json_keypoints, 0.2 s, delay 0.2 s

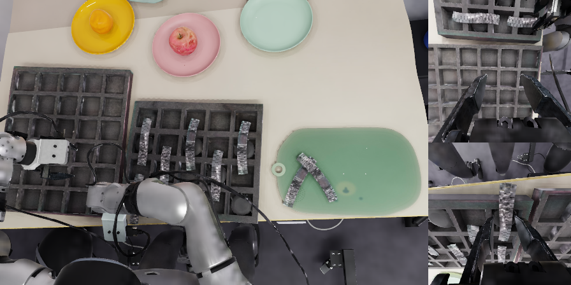R 190 122 46, -1 -1 -100, 4 100 -1, 36. L 276 254 126, -1 -34 -94, -100 0 1, 58. Camera 147 -203 867, 22 16 -96, 2 -99 -16
{"right": {"points": [191.4, 123.3, 166.1, 189.2, 94.5, 46.3, 191.4, 150.3, 45.9]}, "left": {"points": [277.6, 294.4, 238.4, 237.2, 253.6, 126.0, 315.2, 253.5, 125.1]}}

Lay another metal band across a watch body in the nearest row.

{"right": {"points": [198.4, 95.5, 194.5, 191.7, 67.0, 74.7, 202.7, 122.7, 74.3]}, "left": {"points": [277.7, 294.2, 238.3, 237.2, 253.4, 126.0, 315.4, 253.4, 125.0]}}
